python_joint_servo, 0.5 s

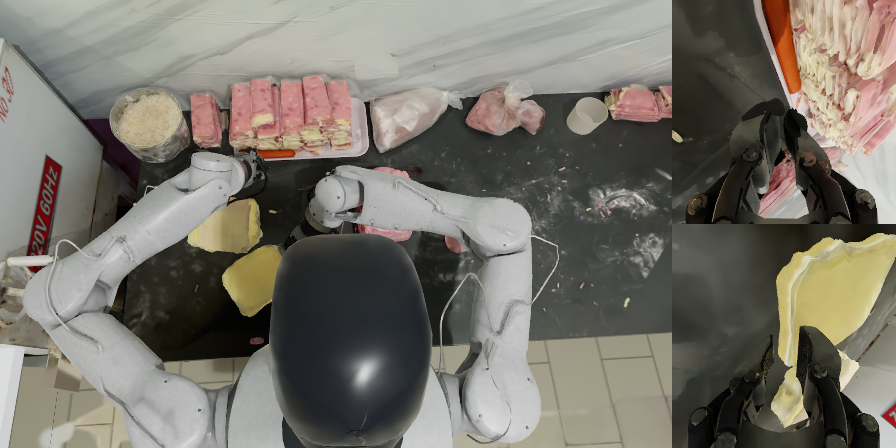R joints 8 -73 -15 -84 -133 -18 -55, 334 95 29, -33 52 -79, -43 66 62, 21. L joints 0 -42 -4 -98 -118 39 39, 556 156 94, 56 -25 -79, 76 -21 61, 0. Camera 35 0 1082, 34 -2 -94, -6 -100 0
right.servo_j([0.134, -1.276, -0.266, -1.468, -2.314, -0.312, -0.963])
right.gripper.move(0.021)
left.servo_j([0.000, -0.728, -0.076, -1.712, -2.068, 0.678, 0.674])
left.gripper.move(0.000)

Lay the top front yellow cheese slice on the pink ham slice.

right.servo_j([0.104, -1.301, -0.275, -1.459, -2.324, -0.311, -0.932])
